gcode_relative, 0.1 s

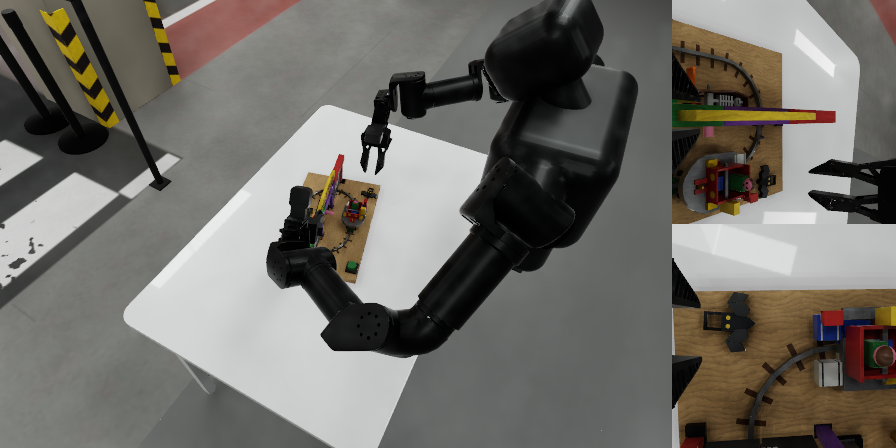R 454 -206 107, -4 24 -97, 97 24 2, 32. L 480 110 191, 24 -83 -51, -96 -27 -1, 17. Camera 49 745 1082, 31 -55 -78, -87 -50 0

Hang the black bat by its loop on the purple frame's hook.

T1 G91 G1 X-0.9 Y-1.6 Z-2.2 A0.3 B0.5 C-0.3 S31.1
T2 G91 G1 X0.0 Y0.0 Z0.0 A0.0 B0.0 C0.0 S18.4
